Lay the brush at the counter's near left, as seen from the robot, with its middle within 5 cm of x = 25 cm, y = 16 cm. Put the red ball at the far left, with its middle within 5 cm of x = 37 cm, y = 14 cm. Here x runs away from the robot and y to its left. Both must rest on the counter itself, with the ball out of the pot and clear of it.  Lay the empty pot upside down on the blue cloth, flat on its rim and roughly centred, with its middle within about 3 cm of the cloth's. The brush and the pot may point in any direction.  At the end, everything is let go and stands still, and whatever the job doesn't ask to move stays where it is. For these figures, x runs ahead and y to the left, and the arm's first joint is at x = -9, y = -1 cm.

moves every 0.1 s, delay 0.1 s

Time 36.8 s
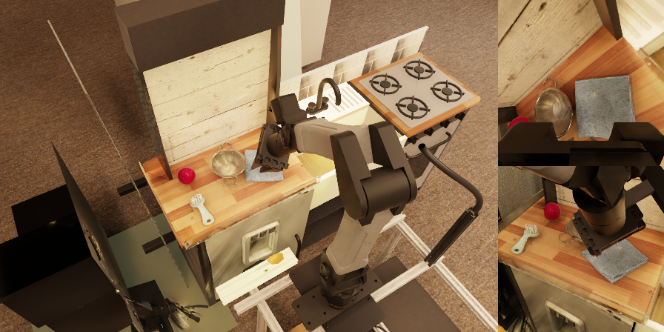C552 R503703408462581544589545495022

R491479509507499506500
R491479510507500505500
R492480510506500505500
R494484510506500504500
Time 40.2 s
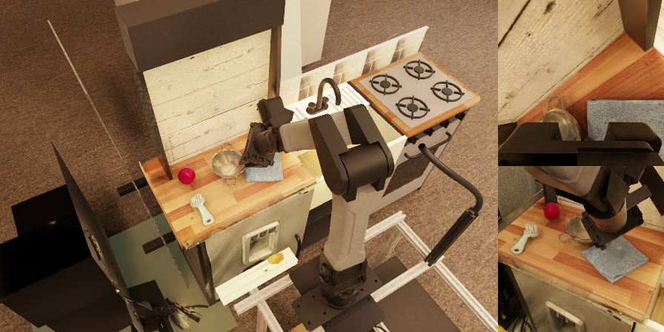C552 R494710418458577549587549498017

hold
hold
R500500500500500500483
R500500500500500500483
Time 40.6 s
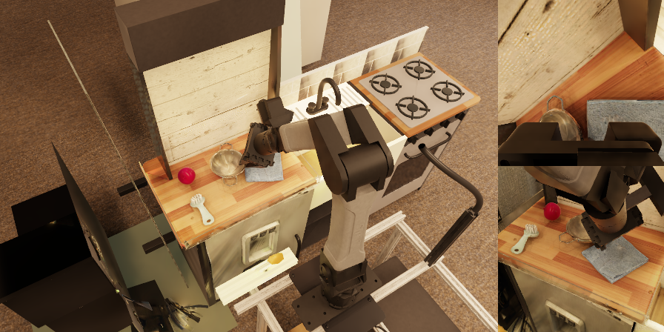C552 R494711418459577549587549497011

hold
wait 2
R501484500
R501468500501499500496
R503457498508494495496
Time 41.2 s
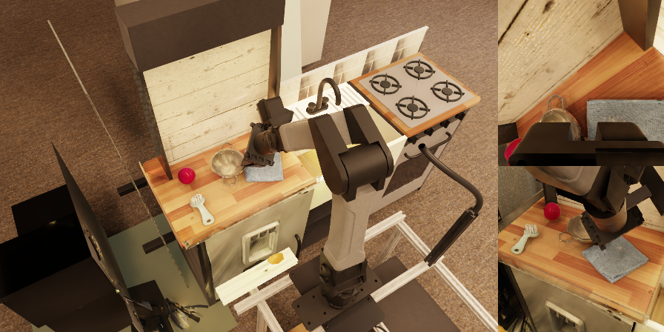C552 R494710418459577548587548497004

R506449497515489491496
R510455494522483485496
R514465493526480481496
R517474492528478478496
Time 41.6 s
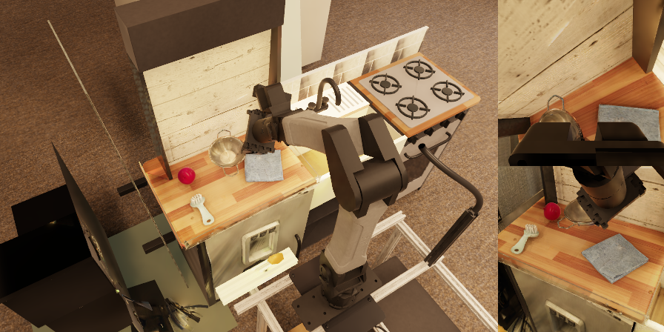C552 R494696419459572556590542513004

R520481490529477476496
R520482491530476475496
R518479495532476476496
R516476497534476476496
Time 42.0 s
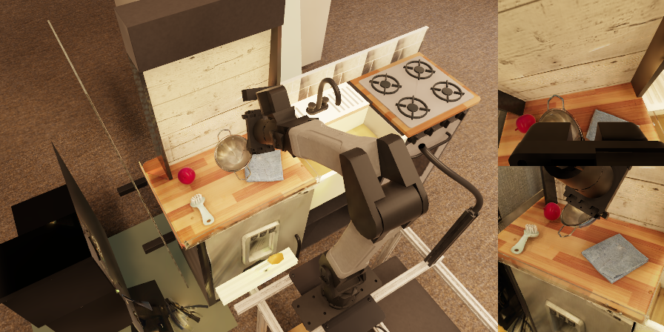C552 R498690415459565564590516542004

R515474499535476476496
R513477502534478475496
R512480505534480474496
R510487508533484472496
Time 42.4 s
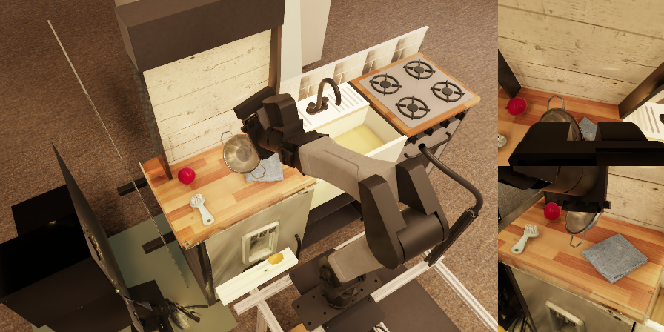C552 R502684414455553572577482561004

R509491510532487470496
R509492513532490470496
R509490516533492470496
R510490517534493470496
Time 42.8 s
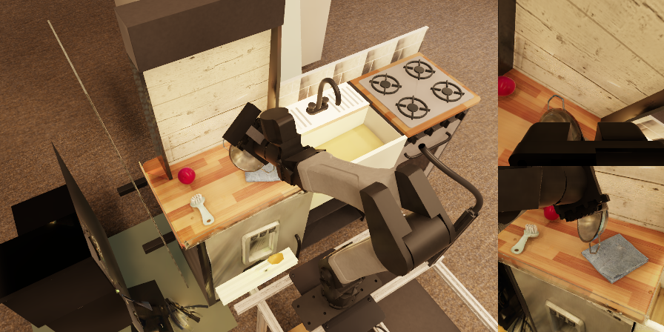C552 R503683416457544579557446562004

R509492517533493470496
R509491516533493470496
R508488516534493470496
R506484515535493471496
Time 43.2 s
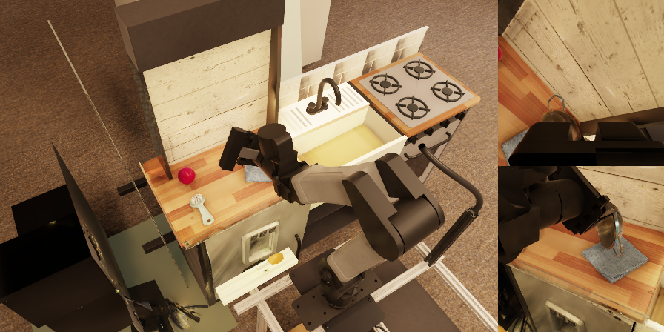C552 R505686420460534585532418548004

R505482513535493472496
R504479511531494477496
R505477509528495481496
R504484505522496487496
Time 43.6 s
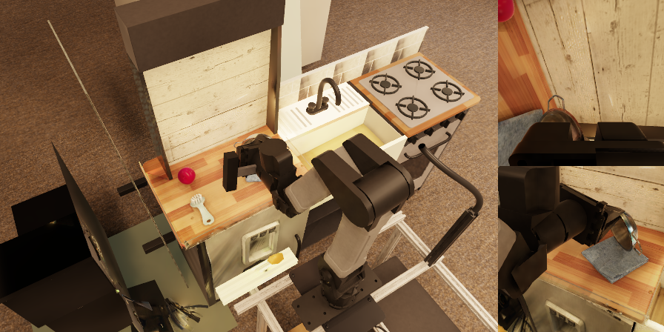C552 R505688424460524589504404527004

R504495503517497492496
R504499499511498495496
R503495498508498497496
R503486498507499500496
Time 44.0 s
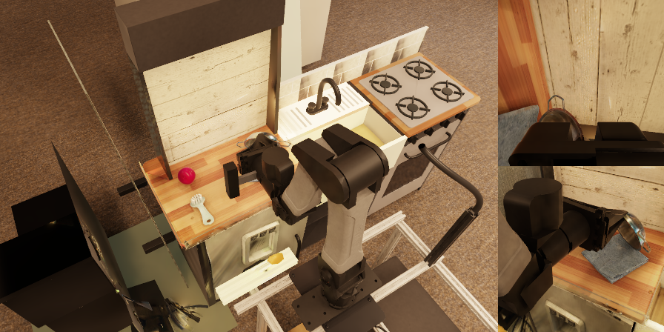C552 R506689426460517590495401517004

R503486499506499500496
R503491498504499499496
R503493498503499499496
R503495498
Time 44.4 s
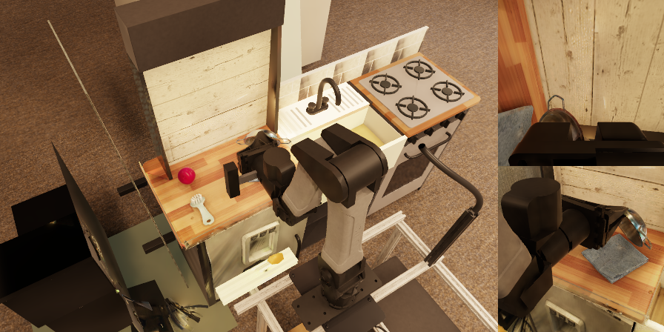C552 R506687426459514590495401513004

R502495498
R501495499
R500496500
hold
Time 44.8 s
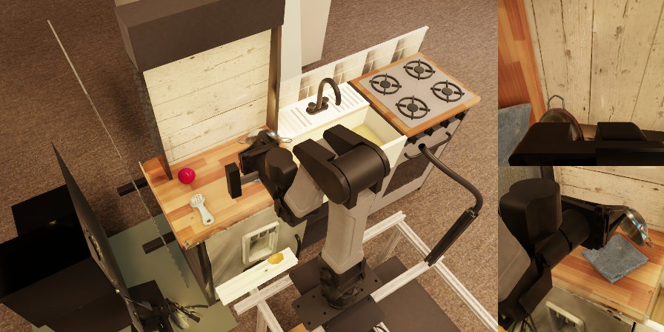C552 R506686425459512590495401511004

hold
R500502500
R500502500
R500502500
hold
R500502500
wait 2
R500502500
R500509500
R500515500
R500517500
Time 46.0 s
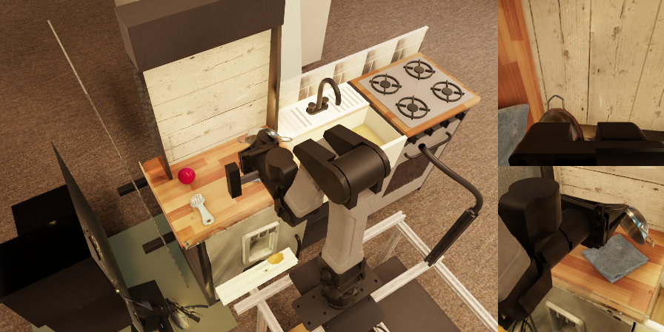C552 R506686425459511590495401510004

R501515499
R500505499
R500500500503500502496
hold
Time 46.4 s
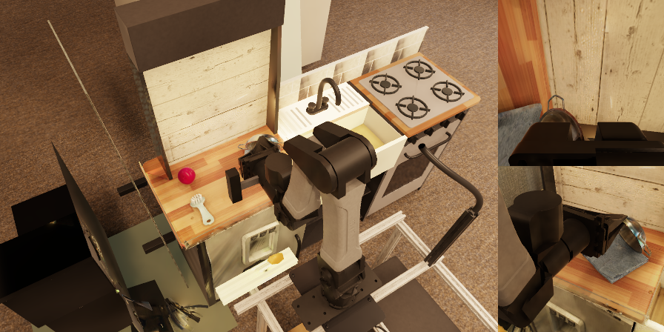C552 R506691425459513590494401512004

hold
R500501500500500500514
R500501500500500500508
R500502500500500500507
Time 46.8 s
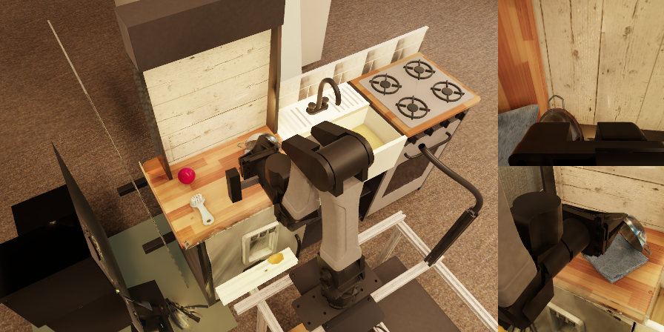C552 R506690425459511590495401510011

R500503500499500500494
R500503500499500499505
R500503500
R500503500
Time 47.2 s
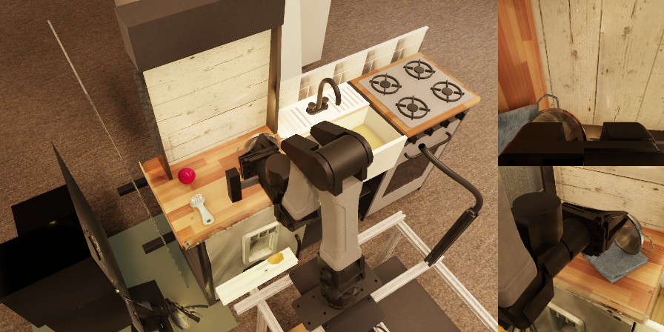C552 R506690425459511590495401510012

R500503500
R500504497498500499500
R499505494497500498500
R499508490494500497500
R500511487492500496500
R499514485488501495509
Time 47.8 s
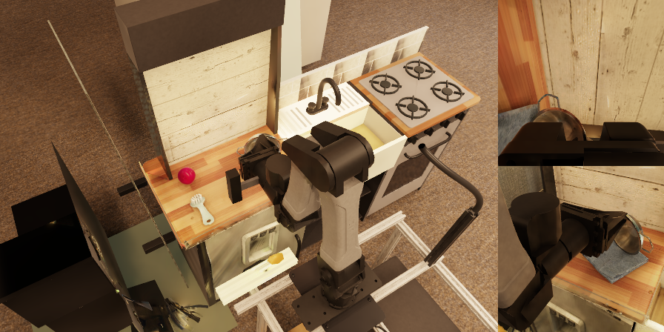C552 R506690424458512590495401511012

R499515485486501494509
R500517484483501492516
R501519484481502491510
R501525484478502490514
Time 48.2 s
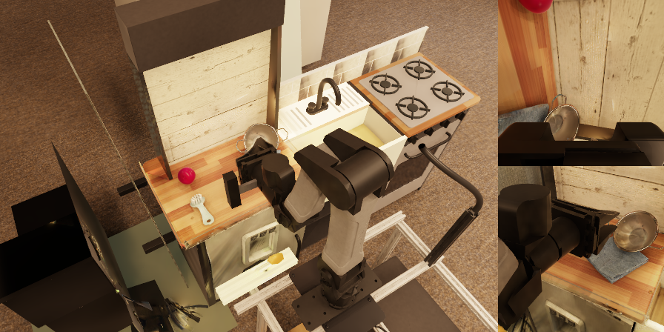C552 R505691420459523588489403520030

R500530486476502489506
R500531489477502490512
R501530490478502490506
R501527491480502491509
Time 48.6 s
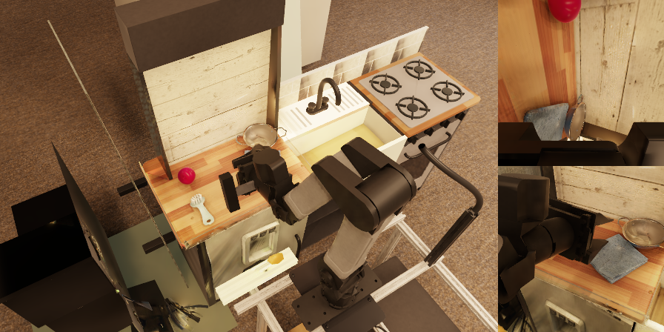C552 R505698417462543582481410538046

R501522493482502492500
R501513485488501495500
R503507477492501498500
R505500469495502500500
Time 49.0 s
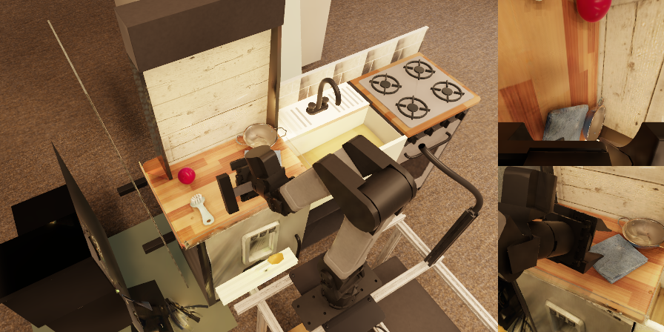C552 R505704414466557574475418552052

R508495468496504502500
R509485472493509506508
R509478477489513510508
R509475480487515512509
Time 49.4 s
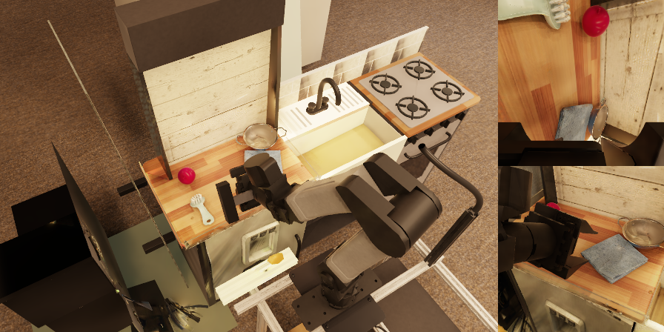C552 R505701406465559573479419555059

R507473482487515512500
R507485485489511508500
R507498487491508503500
R507506491493505500500
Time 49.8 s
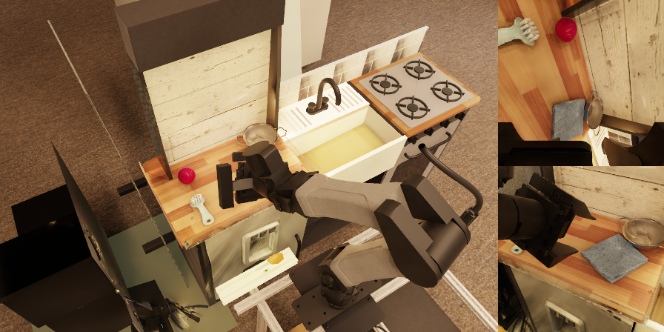C552 R506692402466560572496422563065

R505504494496503499500
R502499497
R501497498
R500496499
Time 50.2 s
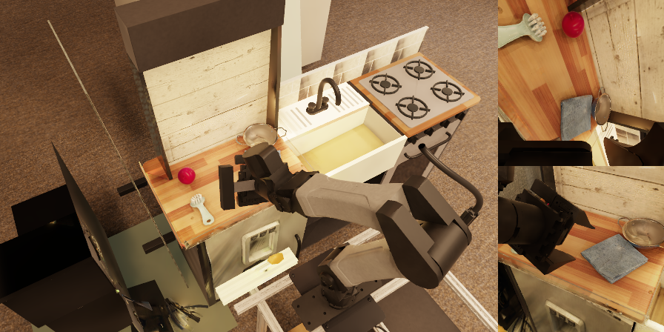C552 R507694400468564570496426567065

R499494501
R498494502
R498494502
R499496501
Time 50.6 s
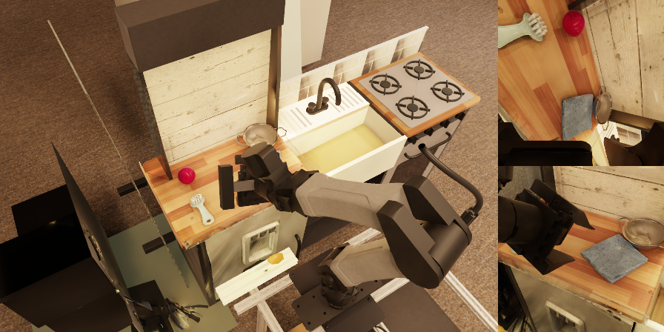C552 R507694400469565570497426567065

R499498501
hold
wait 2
R500501509497501498493
R501502517494501495493
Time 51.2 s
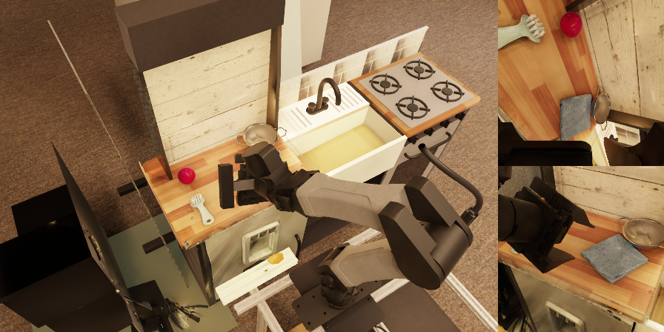C552 R507693400469564570497425567062

R502506531488501490484
R506511539484501486490
R507517542480501483480
R508520540478499482493
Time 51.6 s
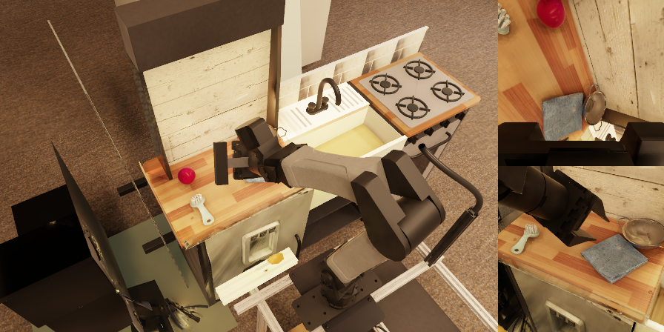C552 R507691413478571566496431573038

R508520527479498484483
R509520515482498487500
R509519503485497489494
R508518499487497491507
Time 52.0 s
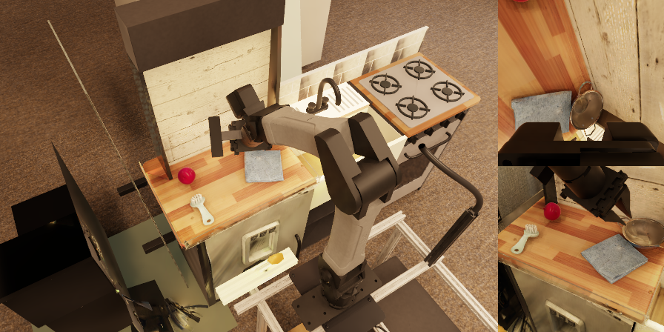C552 R508693426488582556490443582019

R507516497489498494500
R506514496492498496500
R505512496494498497500
R504512496495498498500
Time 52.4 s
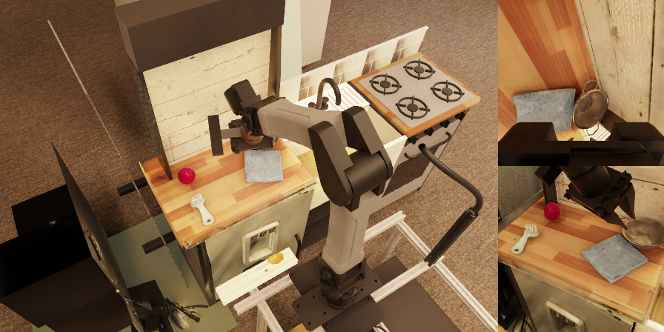C552 R509694426492586551487449585023

R503511497495499498500
R503511497496499499500
R502510498496499499500
R502506499
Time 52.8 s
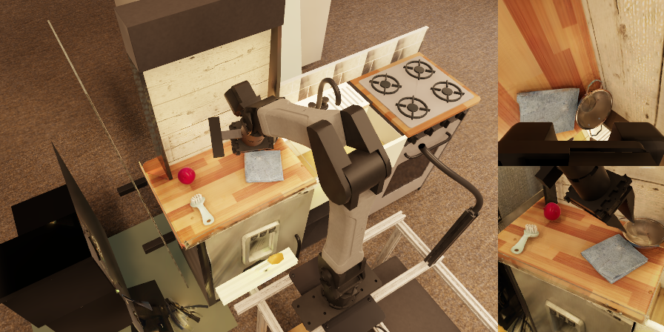C552 R509696425493587548486451586023

R501504499
hold
hold
hold
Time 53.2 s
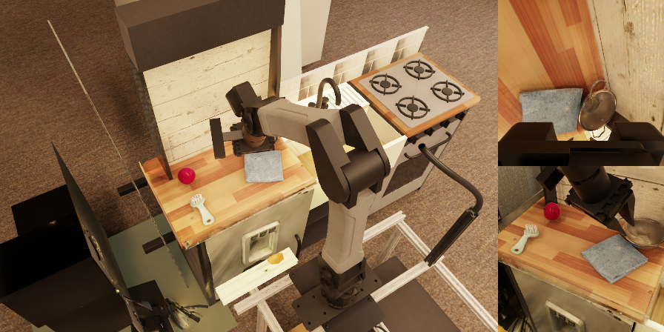C552 R510697425493588546485453587023

R499510506501500500494
R498519510501500500494
R498520511
R498520512
R498516511
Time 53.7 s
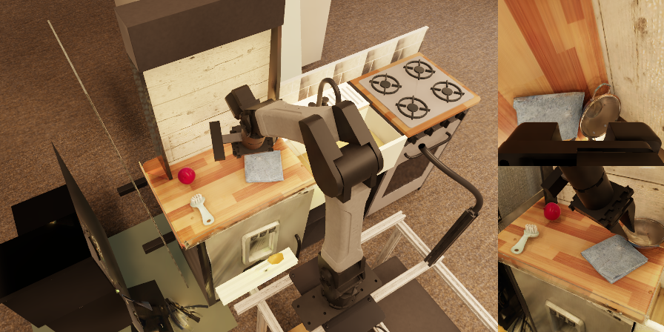C552 R509702427493589545485454588017

R498514510
R499511507
R499510506
R499510505
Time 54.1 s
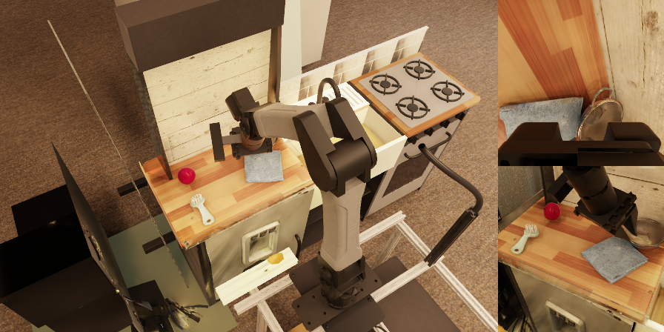C552 R509705430493588546485453587017

R500511505
R500512505
R500511505
R500509504
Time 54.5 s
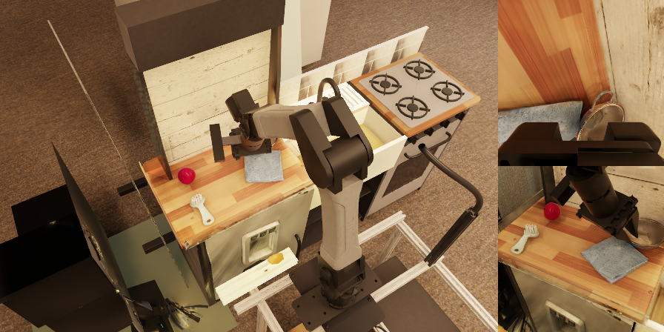C552 R509708431493588546485453587017

R500506503
R500504502
R500503502
R500503501
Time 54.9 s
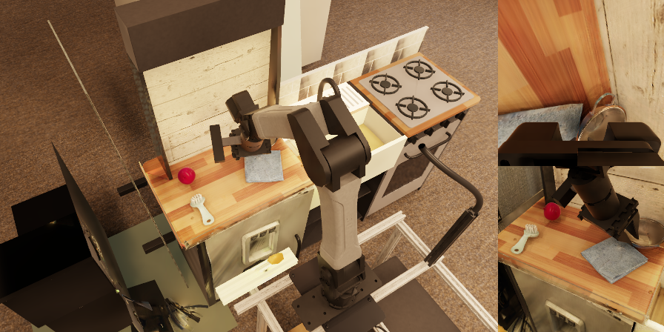C552 R508709432493588546485453587017

R501503500
R501503500
R501504500
R501503499
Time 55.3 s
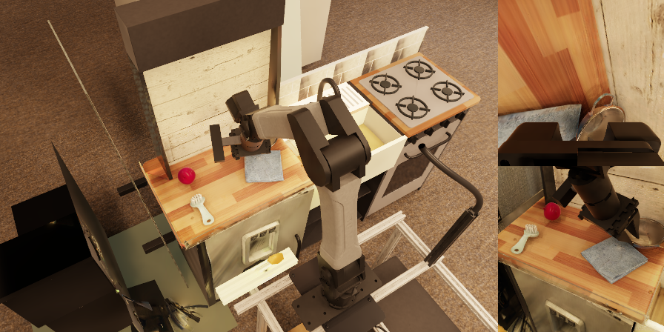C552 R508709432492588547485452587017

R501502499
hold
hold
hold
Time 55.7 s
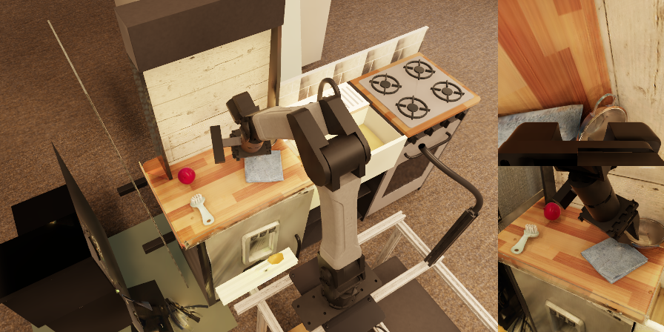C552 R509710432492588547485452587017

hold
R500500500500500500483
R500500500500500500483
R499498502501500500495
R498497503
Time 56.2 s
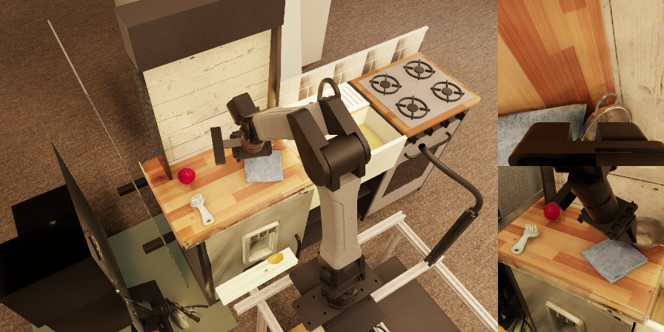C552 R509710431493589546485454587004

R498497503
R497482498
R495467492
R495456488501506507496
R496446485503512514496
R496448486504520524496
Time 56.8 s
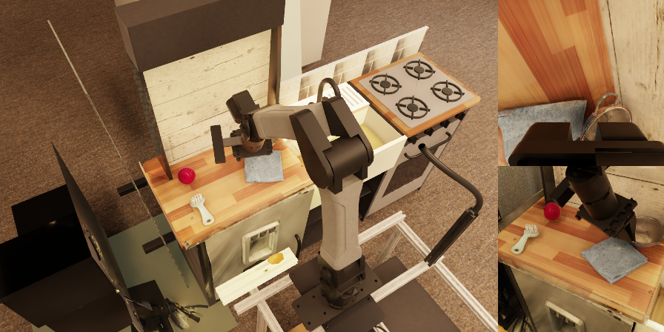C552 R509706429493589545487454588004

R496458486504526530496
R497470485502530534496
R501479484500532536496
R501481484500533538496
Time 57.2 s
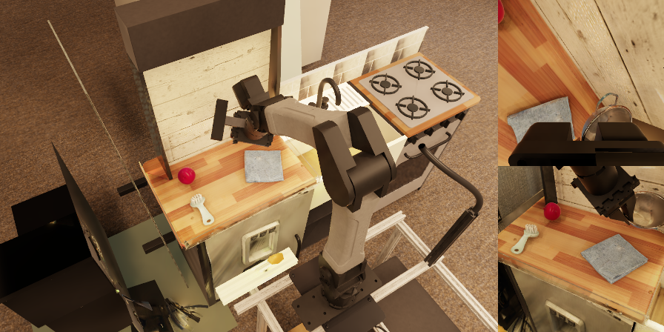C552 R508694427481582554520450584004

R499478486501533539496
R496474488503533540496
R494471490504533541496
R495472491504533541496
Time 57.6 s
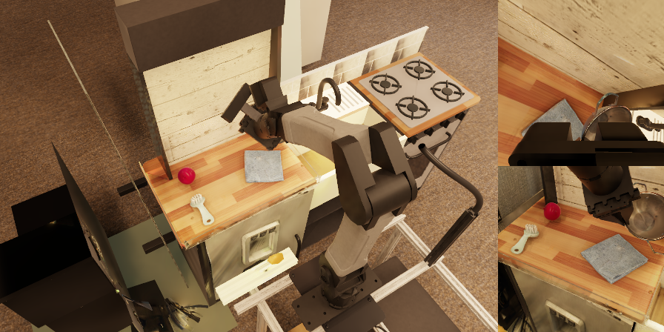C552 R510690422475574562561463570004

R495472491504533541496
R495475494502531542496
R495478496500529544496
R494482501497524546496
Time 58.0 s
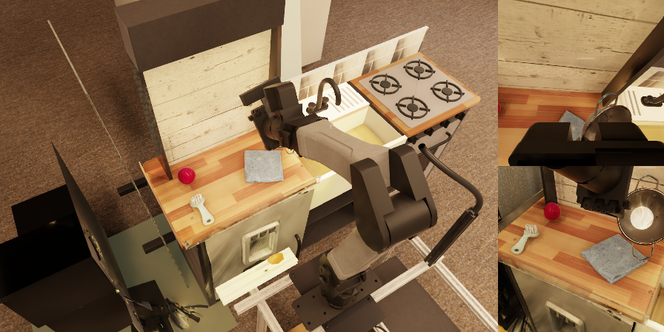C552 R510685419471562573589489545004

R492486503495519547496
R488487504494515548496
R485486503494512549496
R483484503494510550496
